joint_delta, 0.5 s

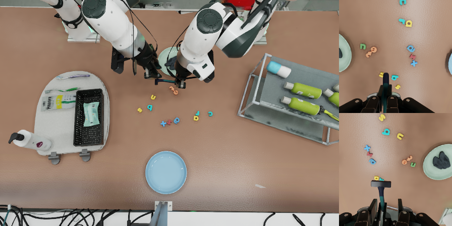R joints 26 12 17 -100 18 126 122, 469 -20 337, -2 39 -92, -100 -2 1, 38. L joints -27 17 -15 -97 -6 121 -128, 485 56 283, -1 -17 -98, 100 -1 -1, 9. Camera 882 21 1035, -33 0 -95, 0 100 1

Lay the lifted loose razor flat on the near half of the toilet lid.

R516541494538466512536501 L505509493507505503496491
